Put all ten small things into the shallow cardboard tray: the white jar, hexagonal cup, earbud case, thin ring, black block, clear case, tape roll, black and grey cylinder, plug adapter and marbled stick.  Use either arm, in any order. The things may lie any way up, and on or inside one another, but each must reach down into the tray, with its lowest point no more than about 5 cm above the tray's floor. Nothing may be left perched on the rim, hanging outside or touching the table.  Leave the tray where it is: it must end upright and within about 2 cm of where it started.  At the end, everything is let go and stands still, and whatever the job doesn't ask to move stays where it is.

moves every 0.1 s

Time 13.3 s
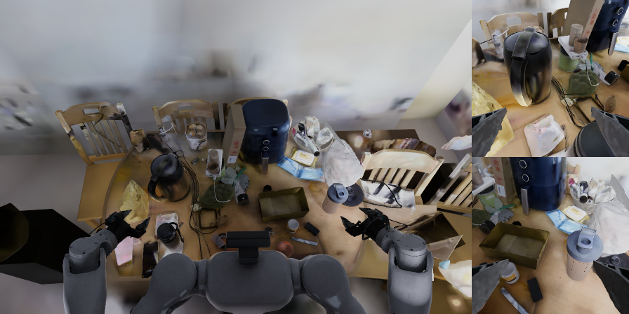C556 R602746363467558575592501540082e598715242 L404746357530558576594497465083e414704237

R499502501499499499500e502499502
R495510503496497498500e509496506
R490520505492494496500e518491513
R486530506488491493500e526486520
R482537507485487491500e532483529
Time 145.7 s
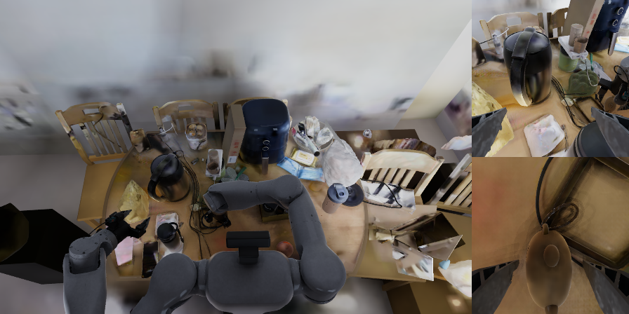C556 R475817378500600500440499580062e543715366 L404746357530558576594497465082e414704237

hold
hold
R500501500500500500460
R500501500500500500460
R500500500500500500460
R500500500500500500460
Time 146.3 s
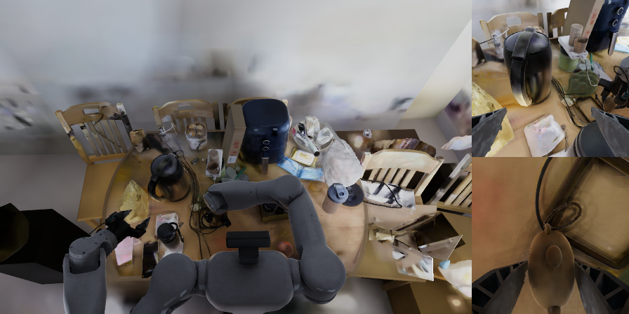C556 R475817378500600500440499580040e543715366 L404746357530558576594497465082e414704237

R500500500500500500460
R500500500500500500460
R501486500
R501472500
R515463508
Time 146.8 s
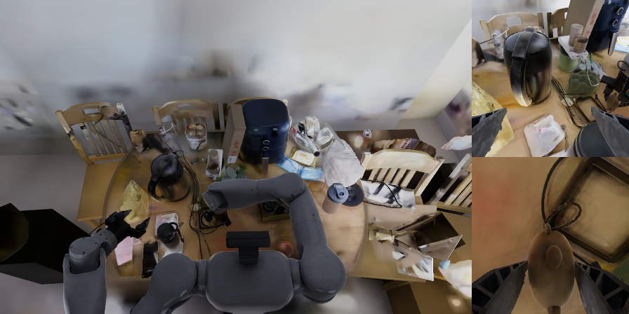C556 R476811378500600500440500580040e546711367 L404746357530558576594497465082e414704237

R530461514
R541463518
R543465519
R540469517
R537471516
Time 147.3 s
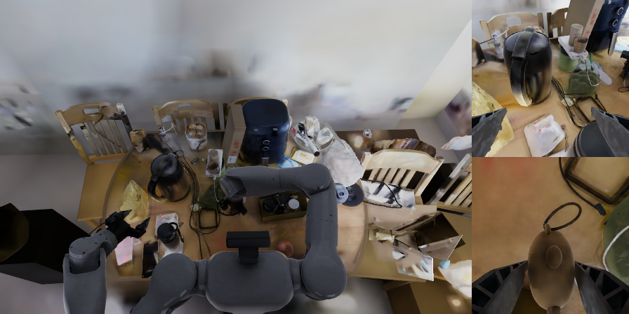C556 R494794384500600500440500580040e562698367 L404746357530558576594497465082e414704237

R522483510
R509493506
hold
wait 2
R501499501500499500490e501499500
R502499503500496501490e504500499
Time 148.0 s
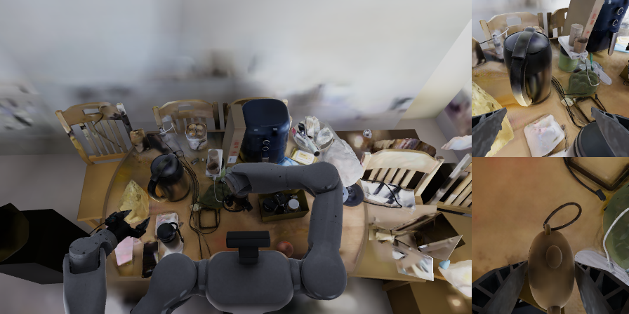C556 R498792387499600500439499579040e567695366 L404746357530558576594497465082e414704237

R505499506500492503490e509502498
R509498509500489504490e515503497
R512498510500486505490e519505496
R517498511500484505490e522505494
R523499511501482503490e524506493
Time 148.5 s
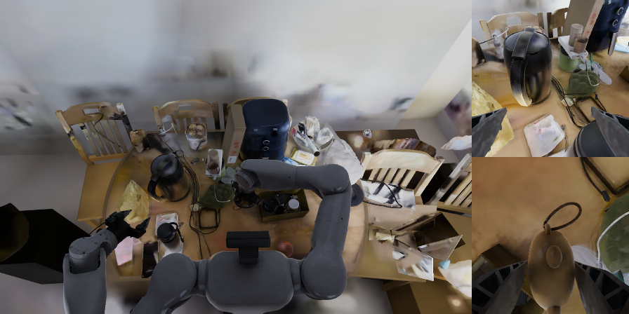C556 R504791392493600500420494560040e575697365 L404746357530558576594497465082e414704237

R528499511501481502490e525506492
R532500509500480501490e526506490
R537500510501481499490e525506489
R538500508501482498490e524506489
R538500507501484497490e522505489
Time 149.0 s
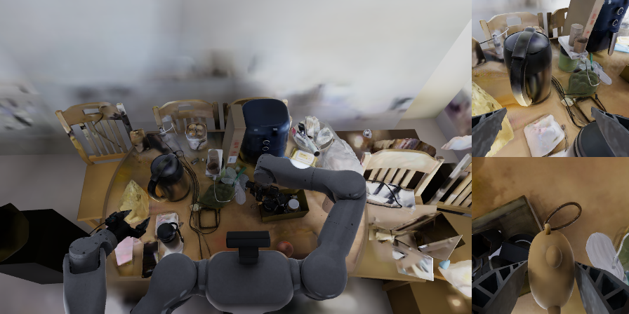C556 R522791397495600500403495525040e587699360 L404746357530558576594497465082e414704237

R536500506501486496490e519505489
R531500504500488497490e516504491
R524501503500491498490e512503493
R515501502500496498490e507502495
R505500500e503501498
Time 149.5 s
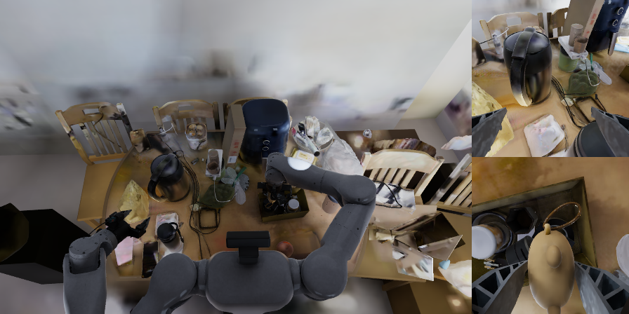C556 R534791399500600500400500509040e593701357 L404746357530558576594497465082e414704237

hold
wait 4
R500506500
R499512501
R498515500
R498515499
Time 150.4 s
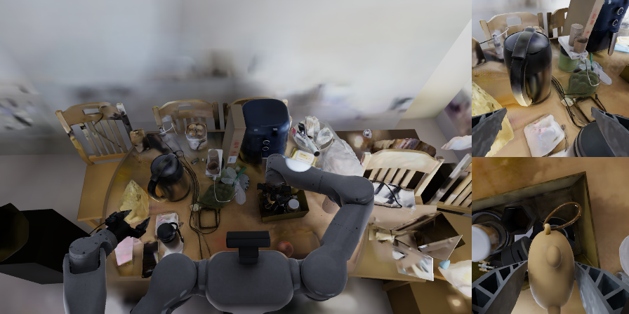C556 R534795399500600500400500509040e592703357 L404746357530558576594497465082e414704237

R499513499
R499511499
R499510500
R499510499
R500509499
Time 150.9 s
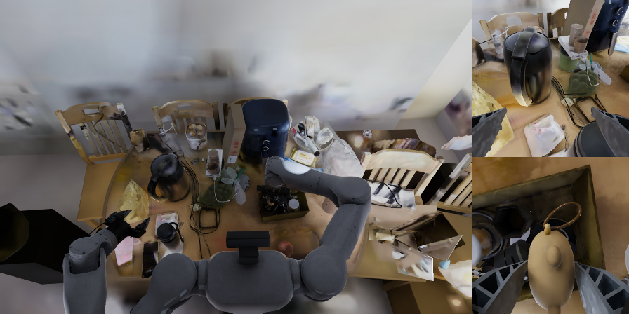C556 R534799399500600500400500509040e591705358 L404746357530558576594497465082e414704237

R500508499
R499508499
R499507499
R499507499
R500506500
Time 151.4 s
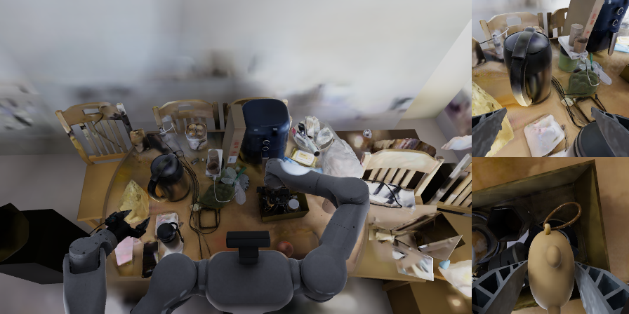C556 R534803399500600500400500509040e591706358 L404746357530558576594497465082e414704237

R500506499
R500505499
R499505499
R499504500
R499505499
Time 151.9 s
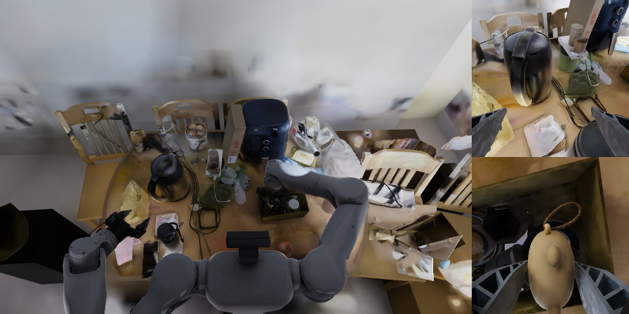C556 R534804399500600500400500509040e590707358 L404746357530558576594497465082e414704237

R499505499
R500505499
R500504500
R500505499
R499505499
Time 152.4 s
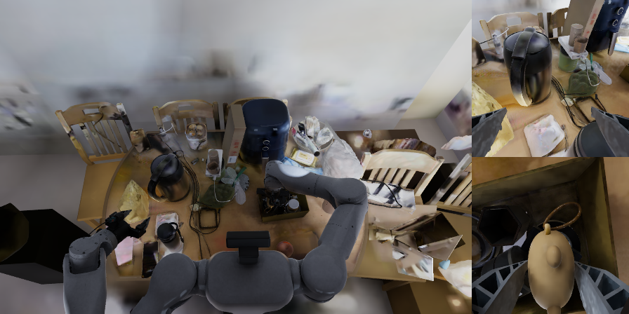C556 R534806399500600500400500509040e590708358 L404746357530558576594497465082e414704237

R499505499
R499503500
hold
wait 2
R499501499500499500514
R500501499501499500510
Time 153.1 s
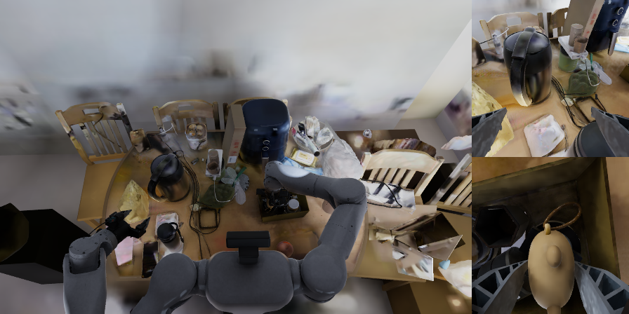C556 R534807399500600500400500509045e589709358 L404746357530558576594497465082e414704237

R500500499500500500508
hold
hold
hold
R500486500
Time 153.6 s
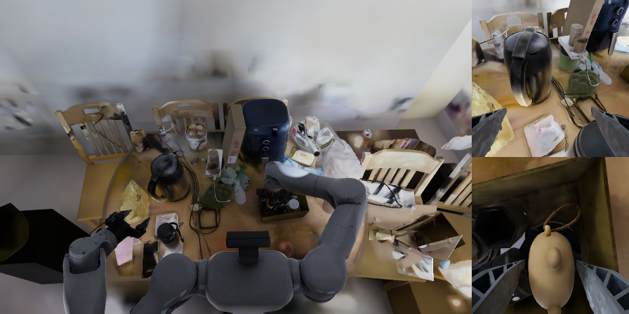C556 R534807399500600499400500509050e590708358 L404746357530558576594497465082e414704237

R500472500
R499460503
R500456503
R499472504
R499490504
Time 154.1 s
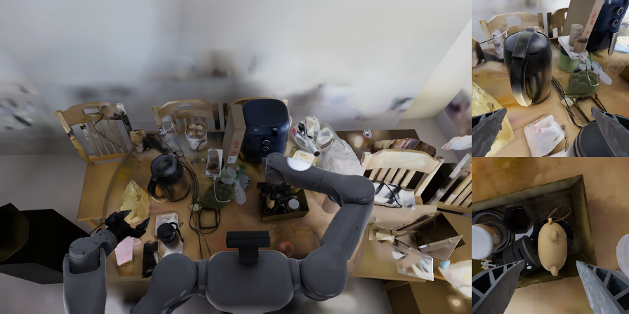C556 R534792399500600500400500509050e592701357 L404746357530558576594497465082e414704237

hold
hold
R507493506501500501533
R513487511501500501533
R521479520501501500520
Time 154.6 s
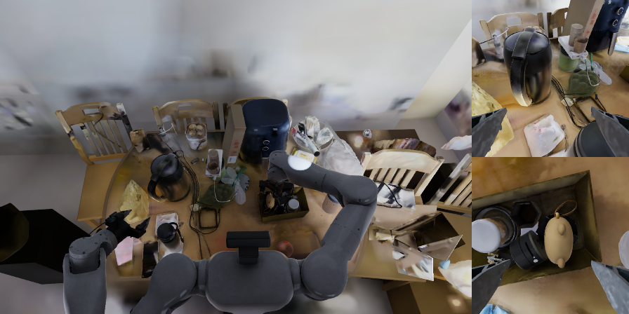C556 R537789402500600500400500508080e594700356 L404746357530558576594497465082e414704237

R526474524
R529471528
R529471528
R526474525
R523477521e499484499
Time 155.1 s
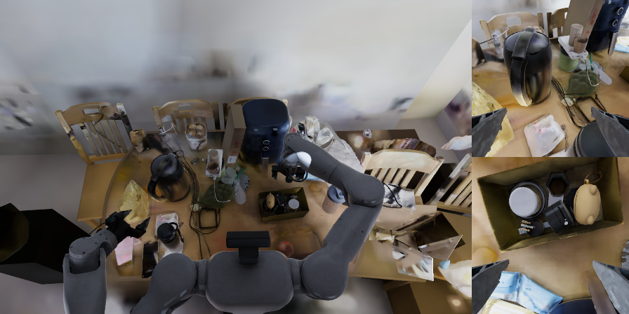C556 R550777413499600500400499509081e596695354 L404746357530558576594497465082e414704237

R513487513e498487500
R505494506
hold
hold
hold
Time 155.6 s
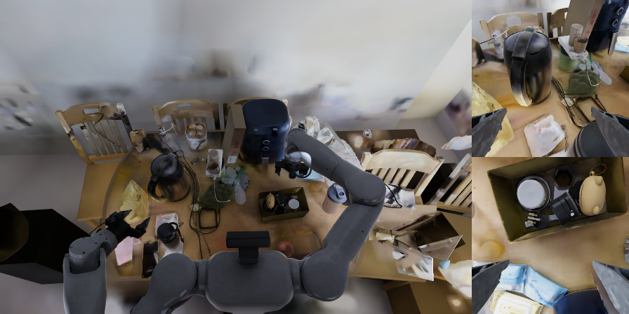C556 R553774416500600500400500509081e596692354 L404746357530558576594497465082e414704237

hold
hold
hold
hold
hold
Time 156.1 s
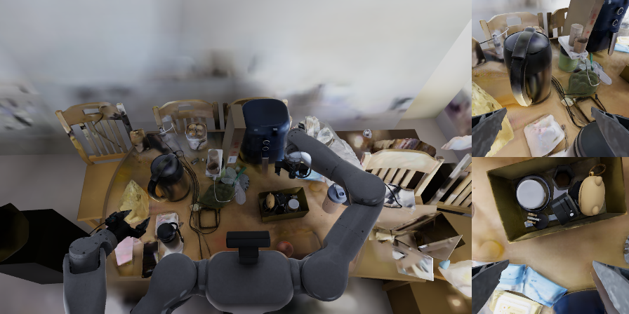C556 R553774416500600501400500509081e596692354 L404746357530558576594497465082e414704237

hold
hold
hold
hold
hold
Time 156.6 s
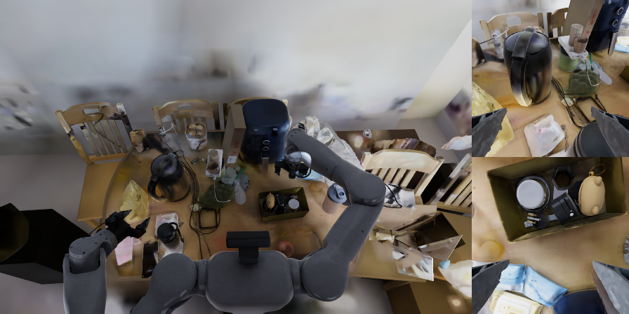C556 R553774416500600501400500509081e596692354 L404746357530558576594497465082e414704237

done
